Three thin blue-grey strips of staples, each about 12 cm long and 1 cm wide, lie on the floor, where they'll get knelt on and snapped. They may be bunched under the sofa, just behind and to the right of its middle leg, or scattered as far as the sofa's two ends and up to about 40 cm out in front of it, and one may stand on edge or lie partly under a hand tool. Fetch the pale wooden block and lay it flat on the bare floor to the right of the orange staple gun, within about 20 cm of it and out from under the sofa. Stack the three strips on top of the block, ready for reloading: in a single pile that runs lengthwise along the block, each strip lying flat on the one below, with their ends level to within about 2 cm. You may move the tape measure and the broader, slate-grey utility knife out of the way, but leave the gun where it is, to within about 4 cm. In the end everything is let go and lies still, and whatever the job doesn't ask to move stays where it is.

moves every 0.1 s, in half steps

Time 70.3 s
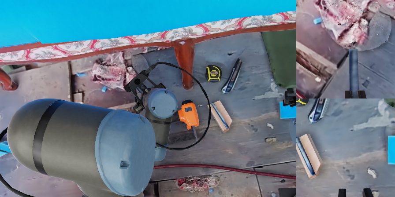C566 R569752341465593514594535498020 L456755355470585544577494564009

L755640535489528497492
L755652496490526498492
L735652463492526500492
L700640443493522501492
L650614441494516503492
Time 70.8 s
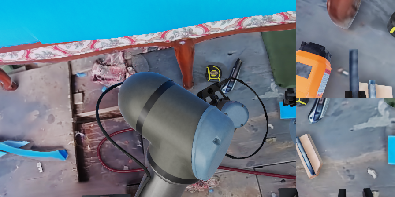C566 R569752341465593514594535498020 L510787352479588543588497548009

L592574456496510501492
L538534479
L507510493
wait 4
L499504499
L499506501
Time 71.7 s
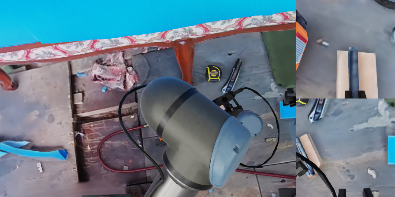C566 R569752341465593514594535498020 L518794348481589542589498545009

L499508501
L499506501
L500504503
L500502503
L500504503
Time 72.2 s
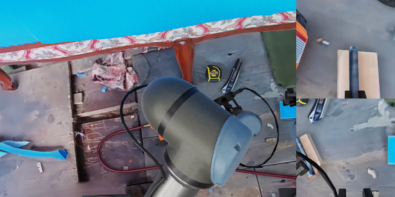C566 R569752341465593514594535498020 L517795348481589542589498545009

L501504501
L501506501
L501506501
L500506500
L501504501
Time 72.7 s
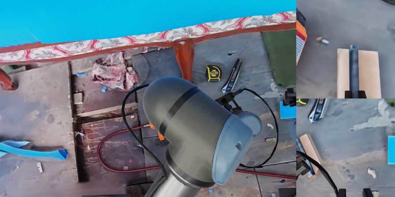C566 R569752341465593514594535498020 L517796348481589542589498545009

L501504501
L501506501
L500506500
L501506501
L500500500
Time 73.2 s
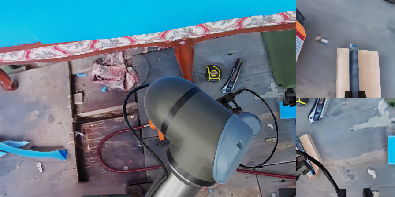C566 R569752341465593514594535498020 L518797348481589542589498545009

hold
L499498499
L500496500
L500494500
L501494501
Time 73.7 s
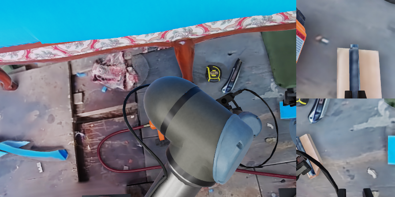C566 R569752341465593514594535498020 L517797348480589542589498545009

L501496501
hold
L500496503
L500496503501500499514
L501498501500500500511
L500498500500500500511
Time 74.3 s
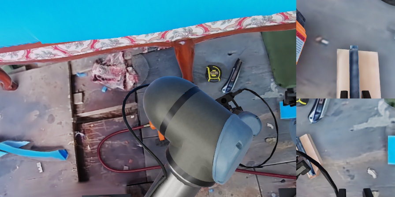C566 R569752341465593514594535498020 L517797348481589542589498545019

hold
L501484501
L500474500
L515448472486500494500
L532432446471500486500
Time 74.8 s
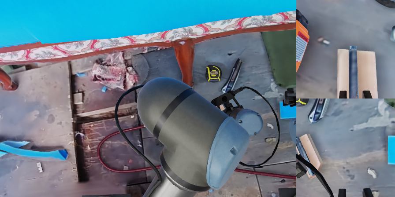C566 R569752341465593514594535498020 L519790345483591538589498545020

L545418428463500480500
L543420428463500480500
L526450454476500489500
L511480482490500495500
hold
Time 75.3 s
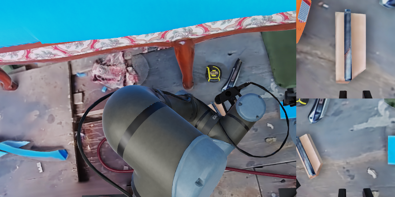C566 R569752341465593514594535498020 L526778335493598519589498545020

hold
L497502497
L497504497
hold
hold
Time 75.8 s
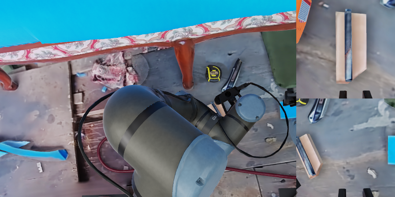C566 R569752341465593514594535498020 L526779335492598519589498545020

hold
hold
hold
hold
hold
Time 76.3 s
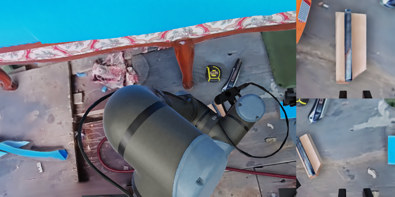C566 R569752341465593514594535498020 L526779335492598519589498545020

hold
hold
hold
hold
hold
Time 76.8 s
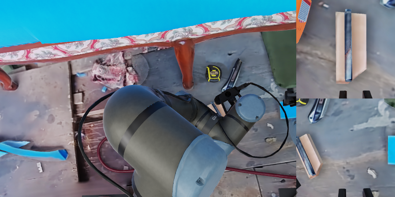C566 R569752341465593514594535498020 L526779335492598519589498545020

hold
hold
hold
hold
hold
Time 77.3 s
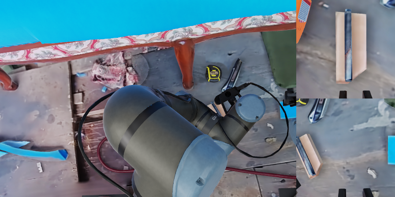C566 R569752341465593514594535498020 L526779335492598519589498545020

done
